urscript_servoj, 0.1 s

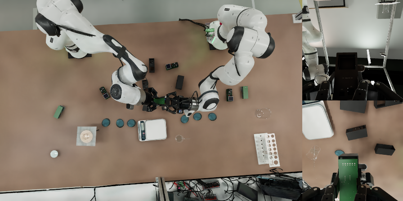R joints 72 13 -29 -111 46 143 109, 459 16 302, 8 57 -82, -99 10 -2, 35. L joints -16 35 -9 -119 -109 87 -25, 462 38 269, -9 -95 29, 100 -9 0, 41. Camera 584 -39 1525, -11 1 -99, 7 100 0
servoj([1.2481, 0.2202, -0.5008, -1.9433, 0.8030, 2.5000, 1.9084]) # right
rq_move(153) # right
servoj([-0.2729, 0.6172, -0.1643, -2.0718, -1.9049, 1.5250, -0.4333]) # left
rq_move(135) # left

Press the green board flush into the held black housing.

servoj([1.2441, 0.2186, -0.5003, -1.9425, 0.8041, 2.4902, 1.9100]) # right
rq_move(75) # right
servoj([-0.2723, 0.6189, -0.1644, -2.0716, -1.9030, 1.5214, -0.4331]) # left
rq_move(251) # left
